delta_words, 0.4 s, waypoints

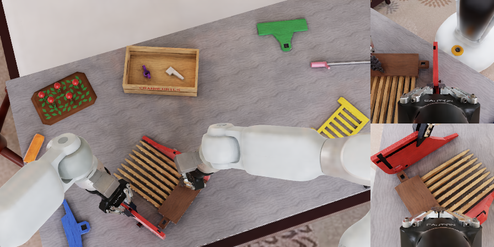R -13 1337 285, -33 94 -10, -31 -1 95, 0. L -132 1301 199, 40 86 -30, -59 0 -80, 10. Camera 1458, 0 95 33, 100 0 0

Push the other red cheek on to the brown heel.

R right 2 down 2 tipaway 0 open 1 L right 5 down 3 away 5 tipaway 0 close 10
